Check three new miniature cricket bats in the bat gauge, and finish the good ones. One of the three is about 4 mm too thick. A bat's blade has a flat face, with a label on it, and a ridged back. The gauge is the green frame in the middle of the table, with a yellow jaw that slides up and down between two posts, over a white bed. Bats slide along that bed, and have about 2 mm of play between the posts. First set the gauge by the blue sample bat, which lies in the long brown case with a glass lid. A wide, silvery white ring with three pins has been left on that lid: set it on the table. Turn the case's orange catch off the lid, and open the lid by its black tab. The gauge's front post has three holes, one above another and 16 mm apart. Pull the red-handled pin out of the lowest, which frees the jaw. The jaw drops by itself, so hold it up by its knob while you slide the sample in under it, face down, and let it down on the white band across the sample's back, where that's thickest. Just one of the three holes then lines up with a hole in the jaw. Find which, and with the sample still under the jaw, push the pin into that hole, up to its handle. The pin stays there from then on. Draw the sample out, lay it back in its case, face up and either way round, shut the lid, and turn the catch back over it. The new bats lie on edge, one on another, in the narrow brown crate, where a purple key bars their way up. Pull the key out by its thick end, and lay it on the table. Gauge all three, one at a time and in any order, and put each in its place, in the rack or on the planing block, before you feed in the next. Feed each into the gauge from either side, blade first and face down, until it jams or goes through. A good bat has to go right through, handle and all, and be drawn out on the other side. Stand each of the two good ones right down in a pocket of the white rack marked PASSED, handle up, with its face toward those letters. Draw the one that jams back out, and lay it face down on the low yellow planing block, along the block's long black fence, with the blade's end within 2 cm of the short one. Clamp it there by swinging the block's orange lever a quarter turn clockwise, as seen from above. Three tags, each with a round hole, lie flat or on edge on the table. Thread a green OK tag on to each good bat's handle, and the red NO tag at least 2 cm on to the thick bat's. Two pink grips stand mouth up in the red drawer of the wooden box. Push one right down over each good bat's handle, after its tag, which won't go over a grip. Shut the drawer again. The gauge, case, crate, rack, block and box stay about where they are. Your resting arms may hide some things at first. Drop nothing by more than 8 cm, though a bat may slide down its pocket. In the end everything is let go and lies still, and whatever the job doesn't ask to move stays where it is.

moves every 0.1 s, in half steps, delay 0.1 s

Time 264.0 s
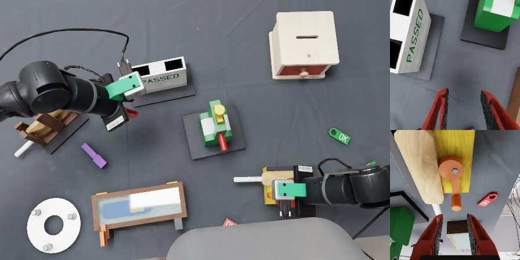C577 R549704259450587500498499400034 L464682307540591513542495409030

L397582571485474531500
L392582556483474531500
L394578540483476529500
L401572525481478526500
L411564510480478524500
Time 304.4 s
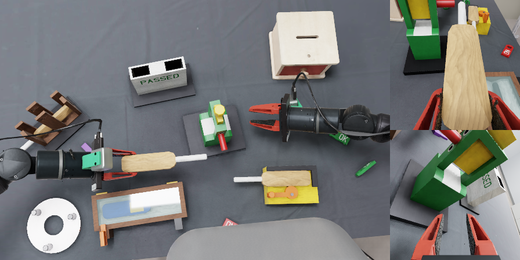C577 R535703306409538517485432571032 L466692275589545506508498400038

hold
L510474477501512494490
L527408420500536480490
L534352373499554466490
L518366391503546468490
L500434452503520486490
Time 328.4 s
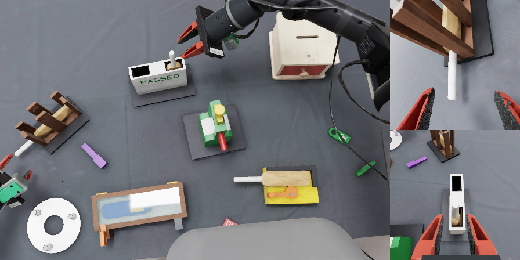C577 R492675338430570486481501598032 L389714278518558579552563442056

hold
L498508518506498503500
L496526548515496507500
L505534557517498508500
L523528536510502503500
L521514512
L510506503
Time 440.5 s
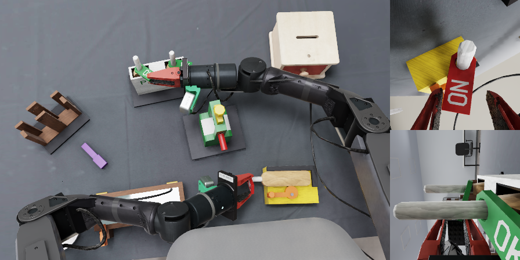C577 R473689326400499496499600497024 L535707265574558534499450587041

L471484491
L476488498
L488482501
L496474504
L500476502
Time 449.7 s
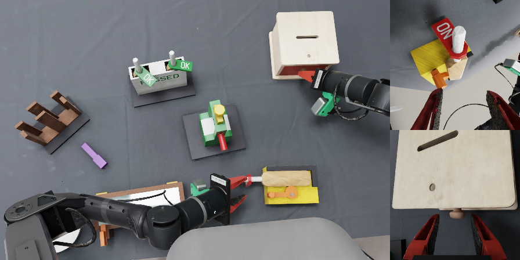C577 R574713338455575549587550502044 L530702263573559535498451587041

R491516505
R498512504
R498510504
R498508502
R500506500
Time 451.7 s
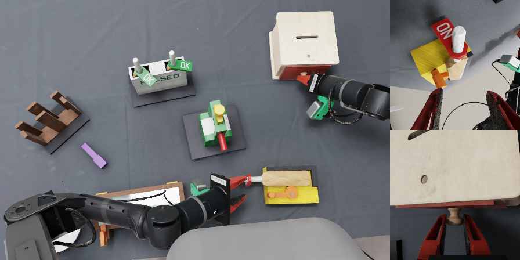C577 R573716336456576549587550501024 L530702263573559535498451587041

R503498468
R503498468
R503498468
R501498466
R501498466
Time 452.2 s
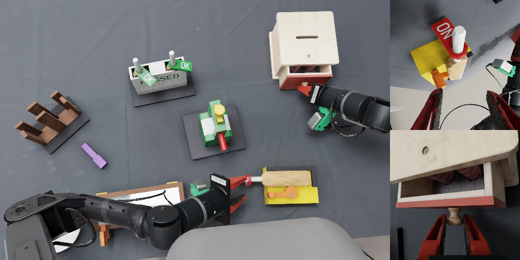C577 R573716329456576549587550501024 L530702263573559535498451587041

R501498466
R503498472
R503498472
R503498468
R501498466
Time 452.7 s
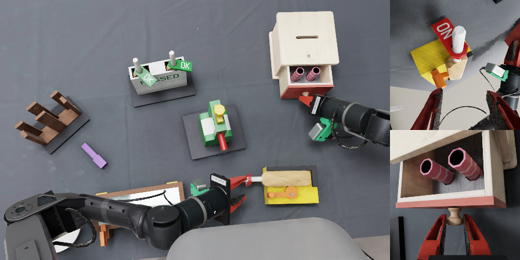C577 R573716322456576549587550501024 L530702263573559535498451587041

R501498466
R501498472
R502500480
R501500484
R501498486
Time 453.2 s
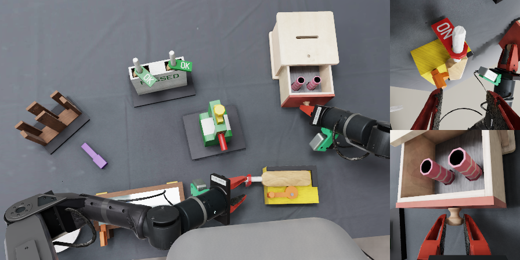C577 R574716316456576549587550501024 L530702263573559535498451587041

R501500488
R503500494
R500500496
R500500496
hold
R500500496500500500521
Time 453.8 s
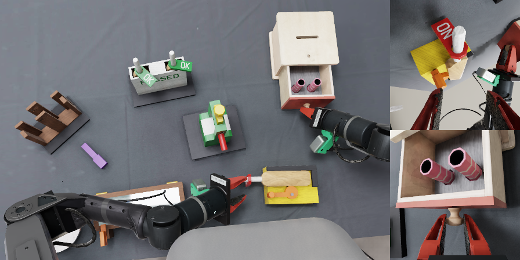C577 R574716315456576549587550501024 L530702263573559535498451587041

R500500498500500500521
R502500498500500500514
hold
hold
hold
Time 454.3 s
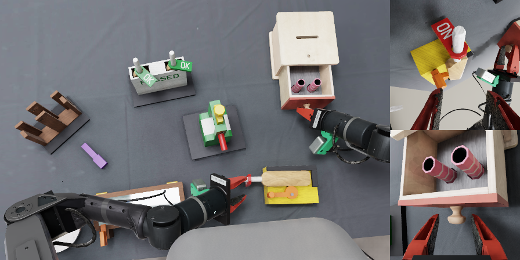C577 R573716314456575549587550502044 L530702263573559535498451587041

hold
R506490497
R511482491
R515474489
R517474488
R517472492
R513480495
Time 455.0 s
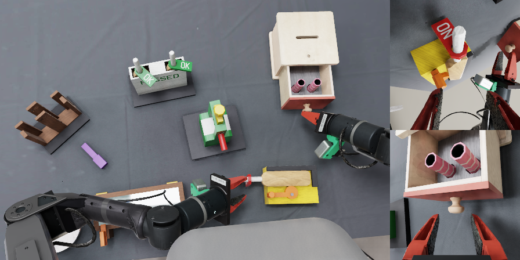C577 R575713311455575548586551501044 L530702263573559535498451587041

R506478501
R502472504
R501476506
R502488504
R502496502
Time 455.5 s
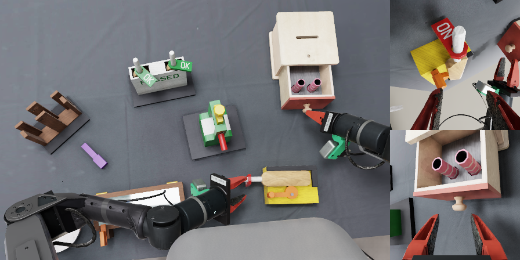C577 R576708310455575548586551501044 L530702263573559535498451587041

R500496502
R502496502
R502496502
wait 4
R476476504510490501500
R433428508530472501500
R421414507534468501500
R448448501518480502500
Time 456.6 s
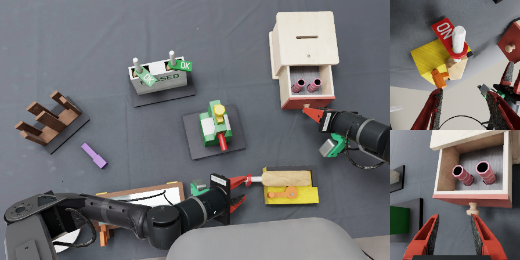C577 R570700311451570552586549516044 L530702263573559535498451587041

R482486500506494501500
hold
hold
hold
hold
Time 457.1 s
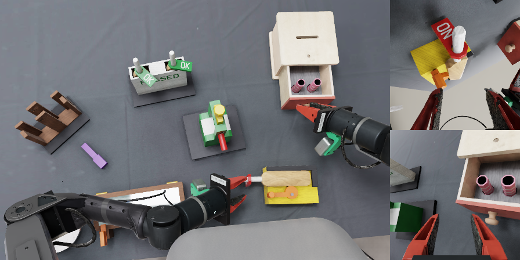C577 R566695311447567553585548524044 L530702263573559535498451587041

R496498502502498500500
R489488511510494501500
R480474522520486502500
R467462531530476501500
R460448540542470500500
R452434544552466499500
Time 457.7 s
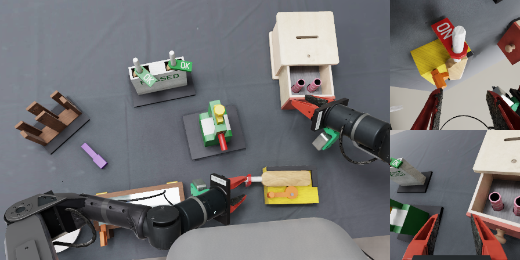C577 R561690315440558556580542542044 L530702263573559535498451587041

R446426541561460496500
R441418535569454492500
R437414524577452489500
R437416510584448486500
R436424496588446480500
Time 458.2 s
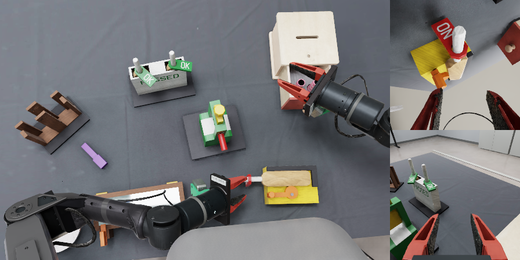C577 R547670323421528554556496583044 L530702263573559535498451587041

R439434484593444476500
R444448471597442475500
R453468464599442473500
R461490460599442469500
R471512461602442465500
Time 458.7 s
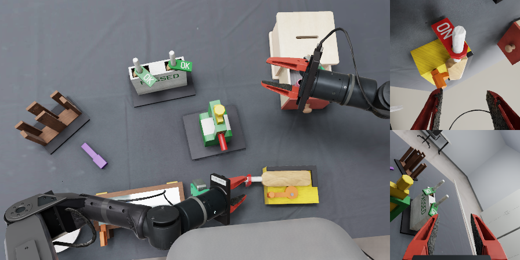C577 R534658316404513524504420560044 L530702263573559535498451587041

R485530466598442465500
R498548476592442462500
R513560487590442460500
R526566500584442460500
R539568516576444459500
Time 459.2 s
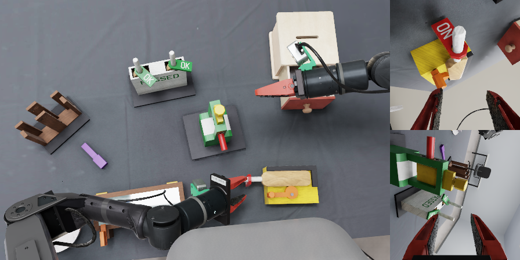C577 R534669308408540493464412469044 L530702263573559535498451587041

R548564529568448458500
R553558537562452458500
R558550544554456459500
R560540546544460462500
R556530545535466465500
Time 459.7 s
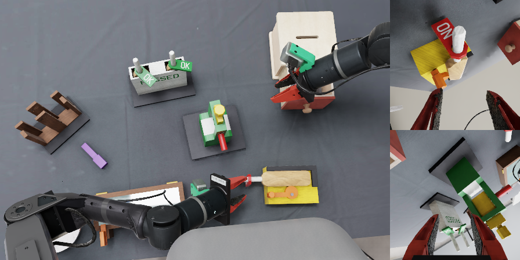C577 R548685316435575490468461414044 L530702263573559535498451587041

R550522541529472469500
R541514534522478474500
R532508527516484481500
R518502518509490489500
R507500509505496494500
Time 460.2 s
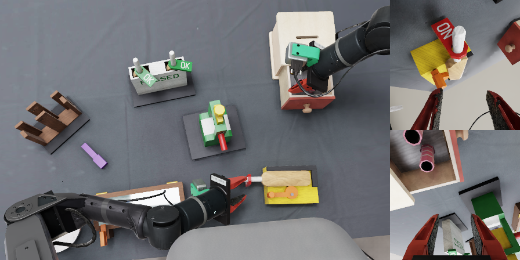C577 R558690324455589495482486403044 L530702263573559535498451587041

hold
hold
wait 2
R516518505503494492500
R547556518512480479500
R570588527517468469500
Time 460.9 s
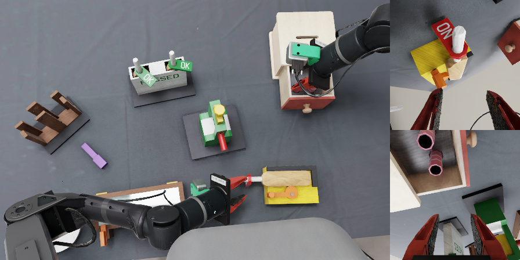C577 R561692326460592498487492401044 L530702263573559535498451587041

R563584516511474473500
R528544501501490486500
R506514497
R500504498
hold
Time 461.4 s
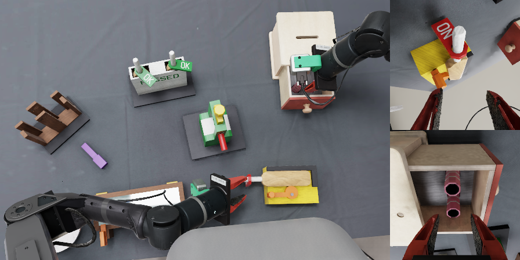C577 R570704329474596499500499400044 L530702263573559535498451587041

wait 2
R500506500500500500490
R498510500500500502490
R494520499500500502494
R492528499
R490534497
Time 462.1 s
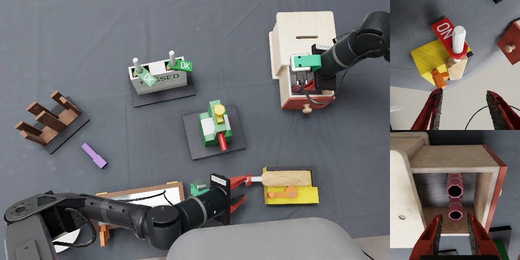C577 R570705330474596500500500400035 L530702263573559535498451587041

R492524497
R494516497
R494512499
R494512499
R496512498
